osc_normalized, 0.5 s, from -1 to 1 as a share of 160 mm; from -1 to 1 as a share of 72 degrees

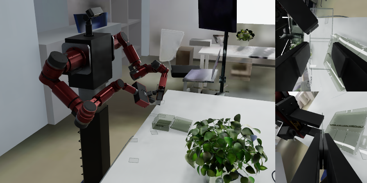R 441 -27 176, 51 66 -55, 43 -75 -49, 1. L 473 18 162, 10 -88 -47, -24 44 -87, 39. Camera 946 -1676 866, -32 88 -34, 94 34 0

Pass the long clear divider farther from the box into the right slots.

[0.002, -0.002, 0.000, -0.002, -0.002, 0.002, 1.00, 0.000, 0.000, 0.000, 0.000, 0.000, 0.000, -0.50]
